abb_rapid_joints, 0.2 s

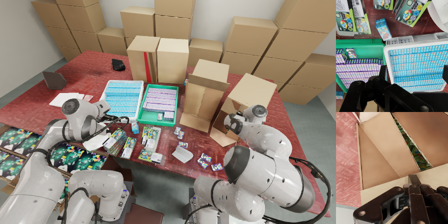R joints -18 -12 -9 -144 -5 166 27, 514 -566 301, 49 -25 -84, 72 66 23, 0. L joints 3 -62 7 -161 4 127 6, 353 360 394, 47 2 -88, 2 100 3, 88. Camera -114 -45 1078, 64 4 -77, 9 -100 2
T_ROB_R: MoveAbsJ [-18.0,-11.9,-9.2,-143.9,-5.3,165.5,26.7], vmax, fine, tool0;
T_ROB_R: g_MoveTo 0.3;
T_ROB_L: MoveAbsJ [2.9,-62.1,6.8,-161.1,4.1,127.3,6.5], vmax, fine, tool0;
T_ROB_L: g_MoveTo 88.4;

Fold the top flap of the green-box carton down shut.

T_ROB_R: MoveAbsJ [-17.8,-9.9,-9.3,-141.9,-5.3,166.4,25.8], vmax, fine, tool0;
T_ROB_R: g_MoveTo 0.0;
T_ROB_L: g_MoveTo 88.5;
